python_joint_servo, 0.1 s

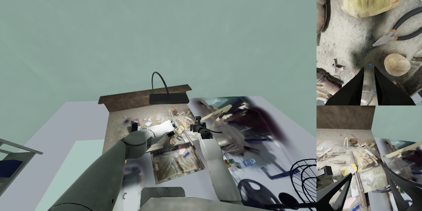R joints 5 -9 -1 97 0 -40 0, 603 -301 222, 79 -10 -61, 0 -99 16, 89. L joints 52 0 -98 -34 42 51 23, 589 -64 30, 1 0 -100, -86 -50 0, 25. Torso joints -121. Base. Camera 158 58 947, 69 -1 -72, -1 -100 0
right.servo_j([0.085, -0.152, -0.016, 1.687, 0.006, -0.692, -0.001])
right.gripper.move(0.089)
left.servo_j([0.903, 0.001, -1.704, -0.588, 0.737, 0.895, 0.404])
left.gripper.move(0.025)
torso.move(-0.121)
base.move(0.000, 0.000, 0.000)

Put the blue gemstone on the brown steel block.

left.servo_j([0.895, -0.012, -1.708, -0.567, 0.735, 0.885, 0.408])
